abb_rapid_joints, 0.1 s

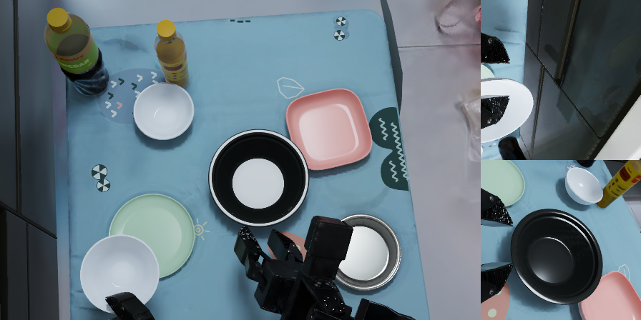R joints 5 -30 50 -120 -68 7 -55, 322 -18 87, 64 23 -74, -14 -90 -40, 14. L joints 30 9 -45 -105 24 -61 75, 227 193 138, 62 58 -53, 75 -22 62, 5. Camera 163 23 1158, 25 -2 -97, -9 -100 0
T_ROB_R: MoveAbsJ [4.9,-30.5,49.9,-119.9,-67.7,6.6,-55.5], vmax, fine, tool0;
T_ROB_R: g_MoveTo 13.6;
T_ROB_L: MoveAbsJ [29.7,8.8,-44.9,-104.7,24.5,-61.0,74.5], vmax, fine, tool0;
T_ROB_L: g_MoveTo 4.5;

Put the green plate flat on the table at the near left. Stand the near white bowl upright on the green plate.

T_ROB_R: MoveAbsJ [5.4,-32.9,46.4,-121.6,-71.3,6.1,-56.6], vmax, fine, tool0;
T_ROB_R: g_MoveTo 19.3;
T_ROB_L: MoveAbsJ [25.5,9.8,-45.8,-103.0,30.2,-58.7,73.2], vmax, fine, tool0;
T_ROB_L: g_MoveTo 0.0;
